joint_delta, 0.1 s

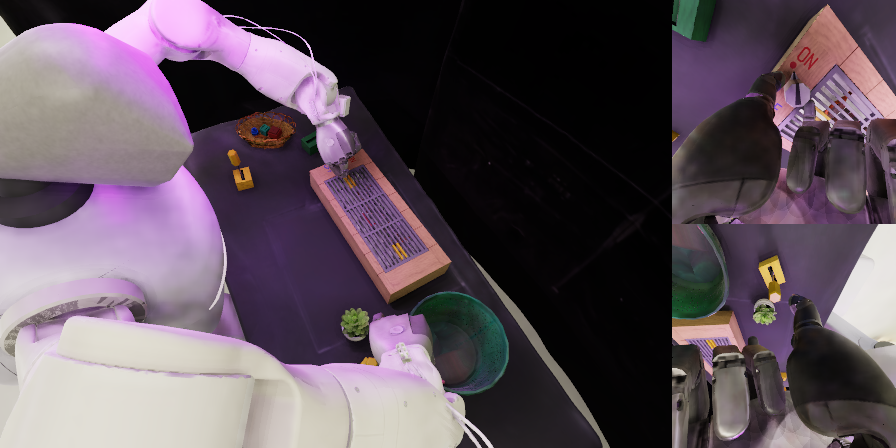R joints 162 -30 -114 111 -89 -45 30, 354 -331 215, 9 -6 -99, -66 -75 -2, 67, tips -59 -56 201, -55 -137 201, -26 -77 97, -6 -79 92, 12 -86 83. L joints 106 -25 -55 63 -136 -40 29, 546 185 84, 45 14 -88, -4 -98 -17, 40, tips -50 72 196, -47 123 197, -27 81 94, -5 83 90, 13 89 80. Camera 208 -429 891, 24 47 -85, 89 -46 0

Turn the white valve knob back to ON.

R500500500500500500500502t500499500i500500500 L517494500514507504510502t500501500i500499500
